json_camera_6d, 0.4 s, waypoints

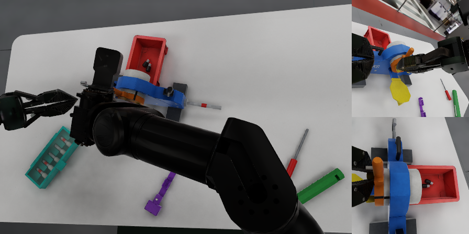R -140 -32 828, 7 -13 99, 98 21 -4, 12. L -263 -44 819, 93 -21 30, 10 94 33, 0. Camera 862, -20 -24 -95
{"right": {"position": [-0.140, -0.032, 0.828], "rotation": [0.201, -0.969, -0.141, 0.977, 0.208, -0.038], "gripper": 0.012}, "left": {"position": [-0.263, -0.044, 0.819], "rotation": [0.352, 0.280, -0.893, 0.099, 0.938, 0.333], "gripper": 0.000}}

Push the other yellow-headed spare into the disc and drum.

{"right": {"position": [-0.140, -0.032, 0.828], "rotation": [0.201, -0.969, -0.141, 0.977, 0.208, -0.038], "gripper": 0.027}, "left": {"position": [-0.263, -0.045, 0.819], "rotation": [0.352, 0.280, -0.893, 0.099, 0.938, 0.333], "gripper": 0.000}}
